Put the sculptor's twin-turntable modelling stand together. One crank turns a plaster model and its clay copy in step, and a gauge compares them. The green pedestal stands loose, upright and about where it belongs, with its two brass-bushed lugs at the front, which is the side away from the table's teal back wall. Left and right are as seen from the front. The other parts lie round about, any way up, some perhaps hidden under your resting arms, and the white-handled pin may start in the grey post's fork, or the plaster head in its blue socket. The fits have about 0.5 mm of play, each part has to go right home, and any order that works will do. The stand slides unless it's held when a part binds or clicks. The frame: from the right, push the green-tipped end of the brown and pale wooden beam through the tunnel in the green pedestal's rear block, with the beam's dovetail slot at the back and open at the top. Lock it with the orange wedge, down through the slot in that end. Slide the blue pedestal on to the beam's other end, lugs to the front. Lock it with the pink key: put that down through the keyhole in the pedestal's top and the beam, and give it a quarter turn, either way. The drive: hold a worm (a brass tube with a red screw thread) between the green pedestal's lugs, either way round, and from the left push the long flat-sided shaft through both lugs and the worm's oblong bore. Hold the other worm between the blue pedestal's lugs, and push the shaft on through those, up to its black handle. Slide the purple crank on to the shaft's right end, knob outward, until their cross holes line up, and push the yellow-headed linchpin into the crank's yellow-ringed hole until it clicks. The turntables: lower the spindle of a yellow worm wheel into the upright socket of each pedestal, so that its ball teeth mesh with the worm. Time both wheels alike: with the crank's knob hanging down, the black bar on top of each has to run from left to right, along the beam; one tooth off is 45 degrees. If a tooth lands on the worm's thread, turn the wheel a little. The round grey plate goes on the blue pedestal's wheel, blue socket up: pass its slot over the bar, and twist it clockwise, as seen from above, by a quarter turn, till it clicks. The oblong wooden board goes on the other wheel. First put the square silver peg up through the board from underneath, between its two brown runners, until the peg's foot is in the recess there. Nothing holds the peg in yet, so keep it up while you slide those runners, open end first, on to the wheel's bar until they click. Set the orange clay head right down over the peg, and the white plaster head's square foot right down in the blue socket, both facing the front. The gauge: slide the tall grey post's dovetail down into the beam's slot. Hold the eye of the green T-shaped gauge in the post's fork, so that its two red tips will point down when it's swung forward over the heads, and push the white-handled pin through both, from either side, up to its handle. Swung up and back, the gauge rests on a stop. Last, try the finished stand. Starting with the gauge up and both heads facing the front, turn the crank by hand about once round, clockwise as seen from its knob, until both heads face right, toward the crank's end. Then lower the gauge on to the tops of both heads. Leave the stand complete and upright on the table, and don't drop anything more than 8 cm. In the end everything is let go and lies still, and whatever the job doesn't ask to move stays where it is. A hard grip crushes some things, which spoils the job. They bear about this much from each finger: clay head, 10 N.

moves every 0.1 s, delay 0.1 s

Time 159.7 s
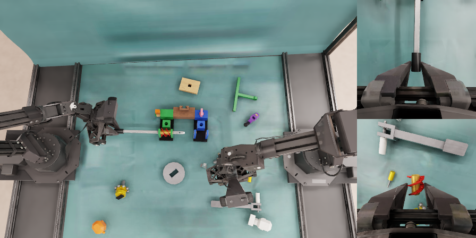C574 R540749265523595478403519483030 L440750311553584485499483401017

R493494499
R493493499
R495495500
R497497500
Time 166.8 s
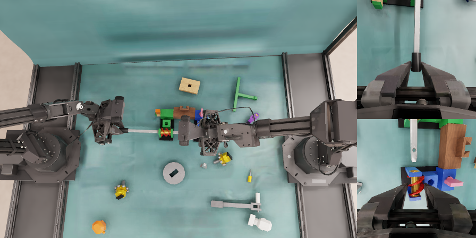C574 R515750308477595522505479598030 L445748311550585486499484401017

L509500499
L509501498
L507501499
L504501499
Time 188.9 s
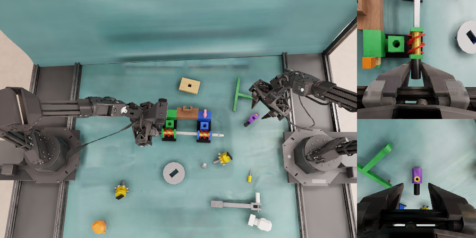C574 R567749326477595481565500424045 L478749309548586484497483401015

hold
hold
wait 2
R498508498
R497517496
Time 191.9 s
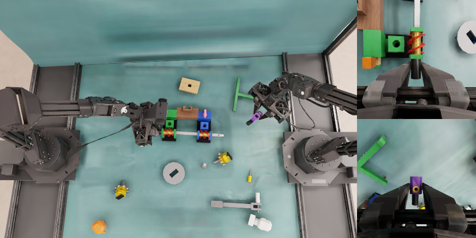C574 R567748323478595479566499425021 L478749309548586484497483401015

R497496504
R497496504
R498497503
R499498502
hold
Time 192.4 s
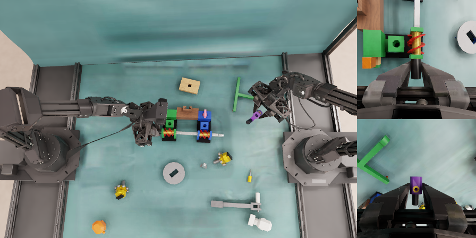C574 R566747324477595480566500425021 L478749309548586484497483401015

hold
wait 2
R495499497503490503490
R490498494506479507490
R481495489511464513490
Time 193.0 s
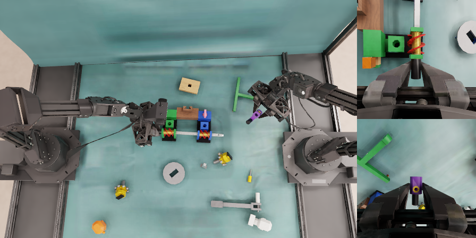C574 R565746324477595481571503429021 L478749309548586484497483401015

R476494485514455517490
R474495480517449518490
R475496478518448518490
R476498477520448518490
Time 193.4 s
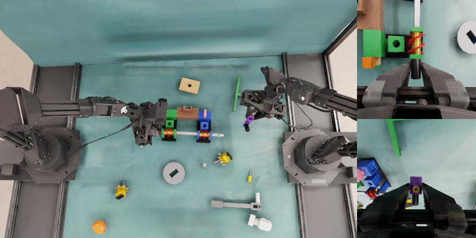C574 R557744320468593484594529482021 L478749309548586484497483401015

R478500477521449518490
R480504477521451517490
R482507478522453516490
R485510480523456514490
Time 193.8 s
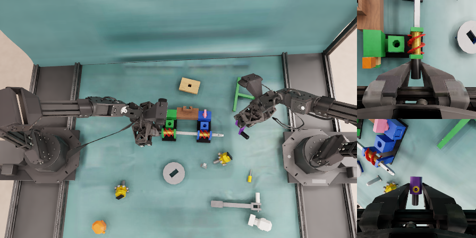C574 R548743313458590486574543551021 L478749309548586484497483401015

R488512481523458513490
R492513484521463510490
R495514485519467507490
R498513489516475505490
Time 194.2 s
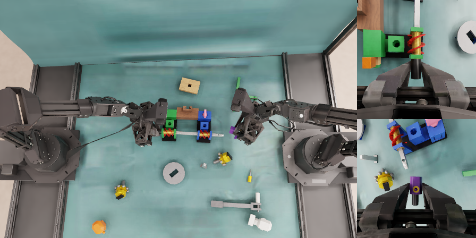C574 R543745308451587489529528591021 L478749309548586484497483401015

R501513490513480503490
R500511493508488501490
R497508495504493500490
R494507496501496499490
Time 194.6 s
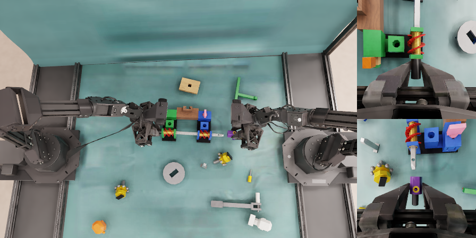C574 R541748306450586491506513599021 L478749309548586484497483401015

R491505497
R492503498
R496502498
R499502499
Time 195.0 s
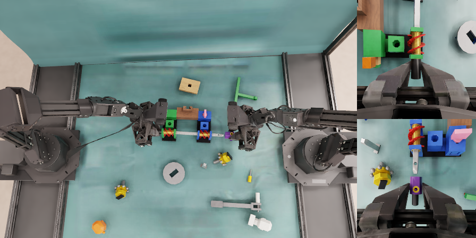C574 R539748306450586491504513599021 L478749309548586484497483401015

R499502499
R500502498
R500502498
R499502499
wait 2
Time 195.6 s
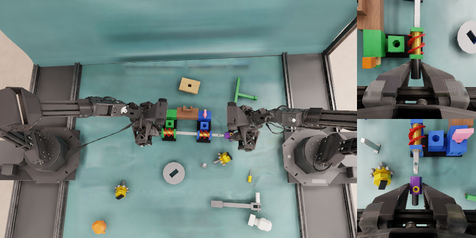C574 R539749305451586490504513599021 L478749309548586484497483401015

hold
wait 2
R499500500501500500490
R498500500502500500490
R497500500
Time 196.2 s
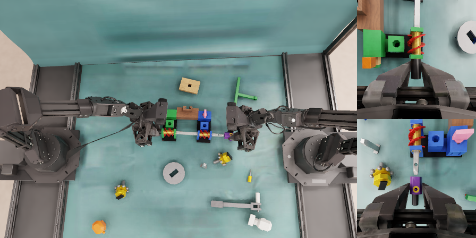C574 R538749305451586491504513599021 L477749309548586484497483401015

R497499501502500500490
R497500501
R497500501
R496500501
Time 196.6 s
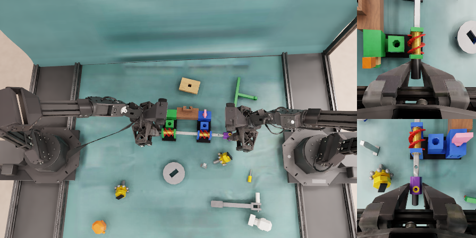C574 R537749305451587492504511599021 L477749309548586484497483401015

R495500501
R494500501
R493500501
R495500501
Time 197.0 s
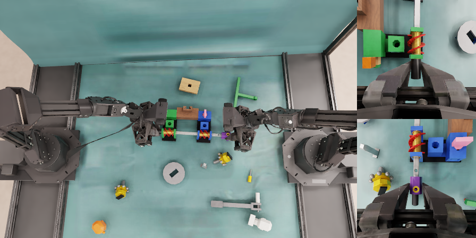C574 R536749305451587492504511599021 L477749309548586484497483401015

R496500500
R497500500
R497500500
R498501500
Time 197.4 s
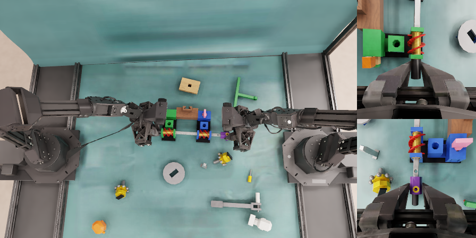C574 R535749306451587492504511599021 L477750309548586484497483401015

R498501500
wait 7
R494500500501501500490
R489500501
R486499501
R483499501
R484499500
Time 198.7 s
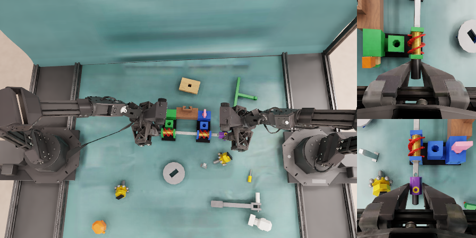C574 R533749306451587493505511599022 L477750310548586484497483402015

R487499501
R487499500
R486499501
R486499501
